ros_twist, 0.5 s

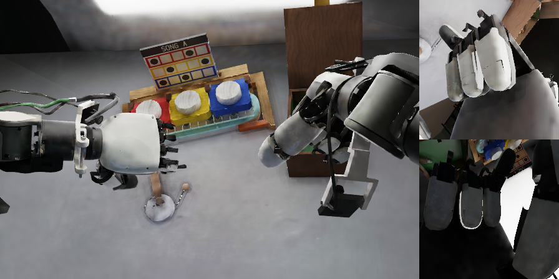R 378 -100 190, 2 97 -25, -85 15 51, 24, tips 39 100 69, 42 49 74, 22 76 5, 36 77 -8, 48 76 -26. L 420 138 43, -23 -11 -97, 41 -91 1, 40, tips 36 -100 66, 37 -32 69, 23 -70 6, 37 -68 -8, 51 -65 -21. Camera 6 -211 719, 56 29 -77, 20 -96 -22

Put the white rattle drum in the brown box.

right_twist: {linear: {x: 0.000, y: 0.000, z: 0.000}, angular: {x: 0.00, y: 0.00, z: 0.00}}
right_gripper: {position: 0.031}
right_thumb: {thumb_x: 0.000, thumb_y: 0.000, thumb_z: 0.000}
right_index: {index_x: 0.000, index_y: 0.000, index_z: 0.000}
right_middle: {middle_x: 0.000, middle_y: 0.000, middle_z: 0.000}
right_ring: {ring_x: 0.000, ring_y: 0.000, ring_z: 0.000}
right_little: {little_x: 0.000, little_y: 0.000, little_z: 0.000}
left_twist: {linear: {x: -0.011, y: -0.008, z: -0.037}, angular: {x: 0.00, y: 0.00, z: 0.00}}
left_gripper: {position: 0.037}
left_thumb: {thumb_x: 0.000, thumb_y: 0.000, thumb_z: 0.000}
left_index: {index_x: 0.000, index_y: 0.000, index_z: 0.000}
left_middle: {middle_x: 0.000, middle_y: 0.000, middle_z: 0.000}
left_ring: {ring_x: 0.000, ring_y: 0.000, ring_z: 0.000}
left_little: {little_x: 0.000, little_y: 0.000, little_z: 0.000}
